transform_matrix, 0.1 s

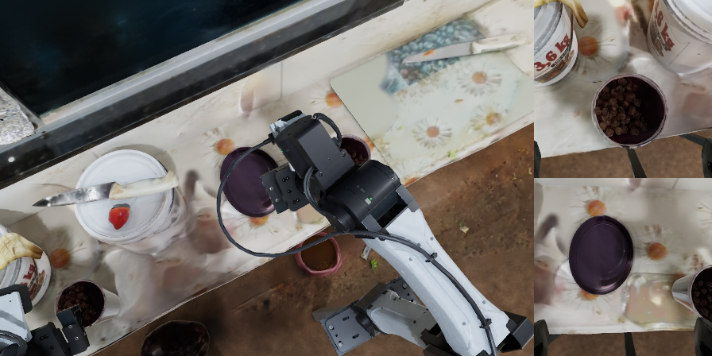R 288 -179 282, 52 0 -86, 3 -100 1, 88. L 254 287 252, 53 -10 -84, -13 -99 4, 98. Camera 100 -27 957, 28 -15 -95, -46 -89 0
right matrix: 0.855 0.025 0.518 0.288 0.028 -1.000 0.003 -0.179 0.518 0.012 -0.855 0.282; gripper: 0.088
left matrix: 0.840 -0.126 0.528 0.254 -0.086 -0.991 -0.099 0.287 0.536 0.038 -0.844 0.252; gripper: 0.098

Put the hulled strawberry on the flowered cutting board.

right matrix: 0.815 -0.068 0.575 0.299 -0.049 -0.998 -0.049 -0.155 0.577 0.012 -0.817 0.281; gripper: 0.083
left matrix: 0.739 -0.258 0.622 0.258 -0.181 -0.966 -0.185 0.284 0.649 0.024 -0.761 0.247
